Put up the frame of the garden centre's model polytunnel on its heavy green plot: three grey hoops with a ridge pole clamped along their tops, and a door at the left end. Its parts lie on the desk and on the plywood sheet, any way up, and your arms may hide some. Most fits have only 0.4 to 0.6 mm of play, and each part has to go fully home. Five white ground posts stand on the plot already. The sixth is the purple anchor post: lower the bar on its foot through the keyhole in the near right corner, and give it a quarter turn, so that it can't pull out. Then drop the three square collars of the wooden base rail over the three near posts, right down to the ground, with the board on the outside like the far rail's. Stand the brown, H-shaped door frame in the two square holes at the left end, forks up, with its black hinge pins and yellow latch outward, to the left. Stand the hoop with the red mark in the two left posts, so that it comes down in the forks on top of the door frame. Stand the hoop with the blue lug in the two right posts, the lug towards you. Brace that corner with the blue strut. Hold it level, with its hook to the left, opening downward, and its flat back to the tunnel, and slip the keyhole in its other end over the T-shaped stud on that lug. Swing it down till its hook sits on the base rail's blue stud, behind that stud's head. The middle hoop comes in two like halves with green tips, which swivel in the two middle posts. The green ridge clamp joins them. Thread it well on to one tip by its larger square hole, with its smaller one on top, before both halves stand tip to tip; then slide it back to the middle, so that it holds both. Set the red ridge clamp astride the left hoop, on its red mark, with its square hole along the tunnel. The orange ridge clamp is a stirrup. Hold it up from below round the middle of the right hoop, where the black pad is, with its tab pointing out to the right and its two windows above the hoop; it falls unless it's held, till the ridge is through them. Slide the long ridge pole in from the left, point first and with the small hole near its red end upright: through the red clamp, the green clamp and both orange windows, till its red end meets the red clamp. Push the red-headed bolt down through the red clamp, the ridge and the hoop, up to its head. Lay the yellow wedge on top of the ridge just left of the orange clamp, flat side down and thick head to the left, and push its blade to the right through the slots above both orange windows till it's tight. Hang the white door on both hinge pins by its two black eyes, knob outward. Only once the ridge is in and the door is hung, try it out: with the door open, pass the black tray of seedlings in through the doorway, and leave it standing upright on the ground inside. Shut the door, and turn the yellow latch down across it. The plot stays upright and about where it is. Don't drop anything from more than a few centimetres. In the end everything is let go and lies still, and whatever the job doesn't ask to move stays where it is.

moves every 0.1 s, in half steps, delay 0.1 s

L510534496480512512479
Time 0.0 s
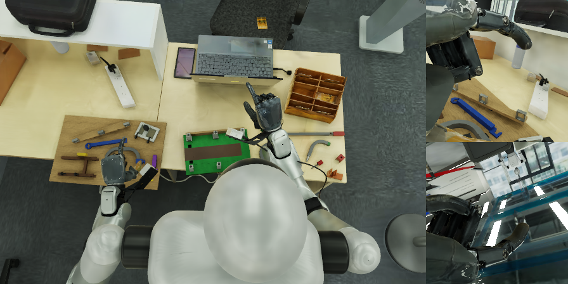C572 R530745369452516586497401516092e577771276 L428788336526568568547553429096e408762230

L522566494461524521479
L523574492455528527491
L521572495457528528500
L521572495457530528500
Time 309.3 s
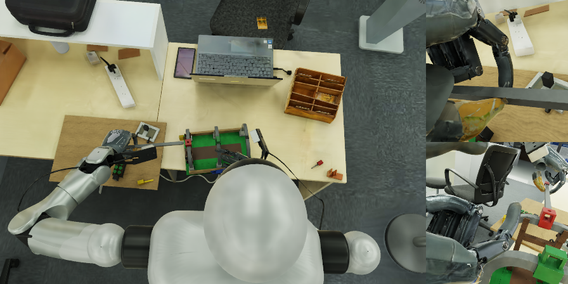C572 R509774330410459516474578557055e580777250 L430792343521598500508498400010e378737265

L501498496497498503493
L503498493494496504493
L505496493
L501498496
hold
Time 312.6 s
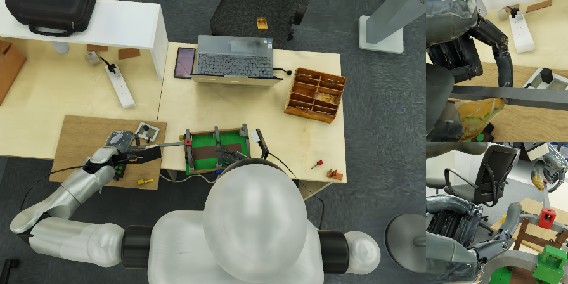C572 R509774330410459516474578557055e580777250 L433791342518598497511495401010e379738266

L514500501e512520496
L513502499
L512502498
L513502501
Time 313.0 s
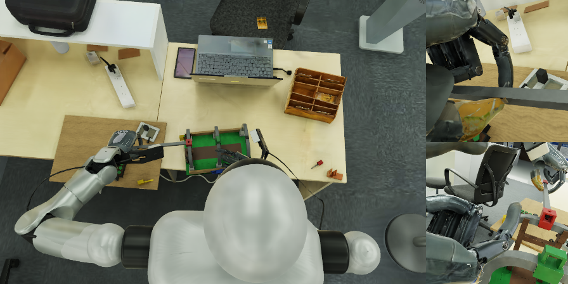C572 R509774330410459516474578557055e580777250 L435791342518598497511495401010e380741266

L514500501
L511500500
L506500500
hold
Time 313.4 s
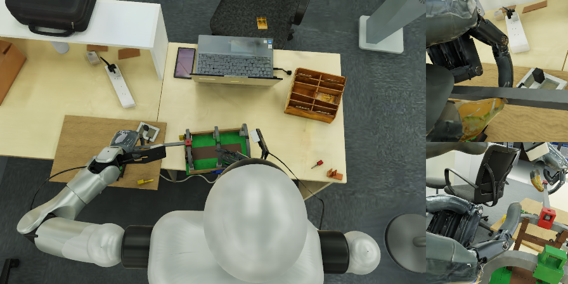C572 R509774330410459516474578557055e580777250 L437791342518598497511495401010e381742266

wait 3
L506500500
L510500502
L513500501
L513500501
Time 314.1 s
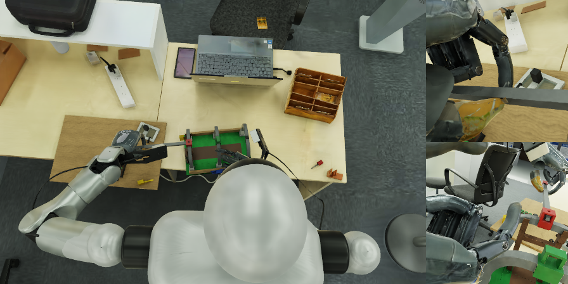C572 R509774330410459516474578557055e580777250 L439791342518598497511495401010e382743266

L513500501
L513500501
L513498501e514520497
L513498501e515522495
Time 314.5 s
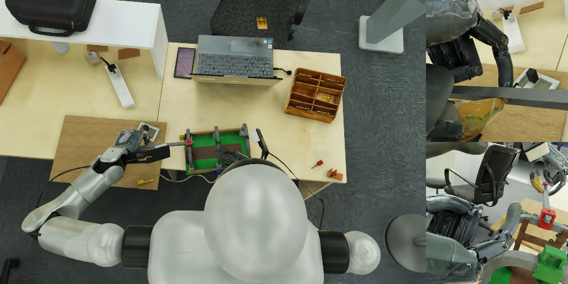C572 R509774330410459516474578557055e580777250 L441791343518598497510496401010e383744267

L515502500
L513502499
L513500501
L513500501
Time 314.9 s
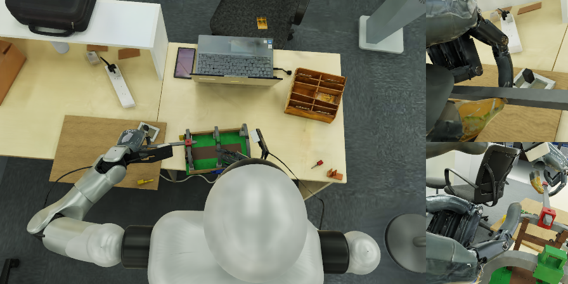C572 R509774330410459516474578557055e580777250 L443791343518598497511495401010e386747267

L513500501e517520496
L513500501e520524493
L516502498
L515502500
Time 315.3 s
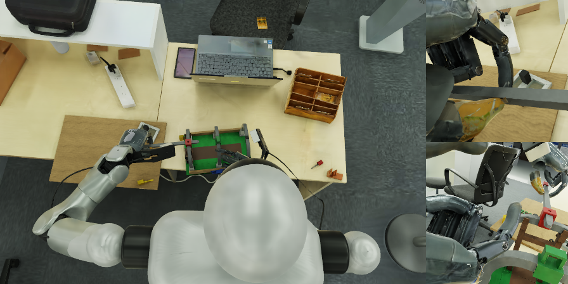C572 R509774330410459516474578557055e580777250 L445791343518598497510496401010e388750266

L513500501
L513500501
L513500501e523524492
L512498503e525528491
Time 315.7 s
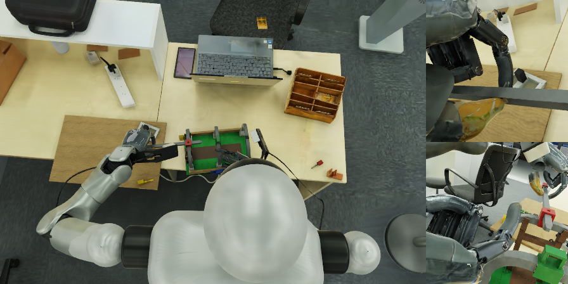C572 R509774330410459516474578557055e580777250 L447791343518598498511496401010e390752267

L516502498
L516502498
L513500499
L514500501e527524491
